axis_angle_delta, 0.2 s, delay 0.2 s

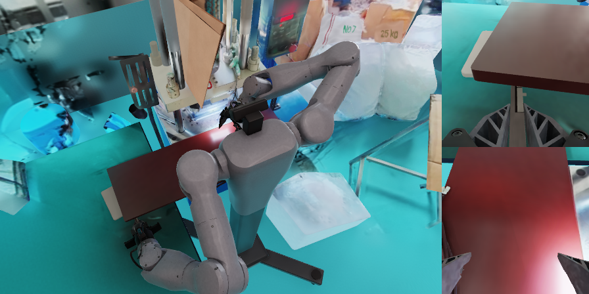R 261 -22 151, -2 57 -82, 100 4 0, 82. L 99 439 14, 87 12 -48, 15 -99 1, 13. Camera -396 307 1159, 50 -24 -83, -43 -90 0

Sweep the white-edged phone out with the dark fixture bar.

right position: 0.0 0.0 0.0; rotation: 0.58 0.48 -0.66 0.1; gripper: 8.3
left position: 0.2 2.5 0.1; rotation: 0.65 -0.28 0.70 0.2; gripper: 0.0
